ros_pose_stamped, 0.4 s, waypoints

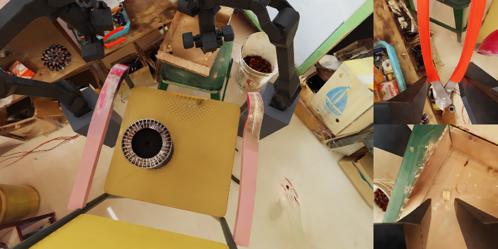R 202 -118 133, -20 -13 -97, -9 99 -11, 26. L 158 248 279, 17 -15 -97, -98 -13 -15, 36. Camera -294 -11 903, 25 -1 -97, -3 -100 0
right_pose: {position: {x: 0.2021, y: -0.1180, z: 0.1329}, orientation: {x: 0.040, y: -0.992, z: 0.061, w: 0.103}}
right_gripper: {position: 0.0263}
left_pose: {position: {x: 0.1585, y: 0.2481, z: 0.2789}, orientation: {x: 0.742, y: -0.660, z: 0.116, w: 0.001}}
left_gripper: {position: 0.0356}

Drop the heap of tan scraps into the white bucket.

right_pose: {position: {x: 0.2019, y: -0.1146, z: 0.0799}, orientation: {x: 0.044, y: -0.994, z: 0.062, w: 0.080}}
right_gripper: {position: 0.0261}
left_pose: {position: {x: 0.1583, y: 0.2482, z: 0.2787}, orientation: {x: 0.742, y: -0.660, z: 0.116, w: 0.001}}
left_gripper: {position: 0.0000}
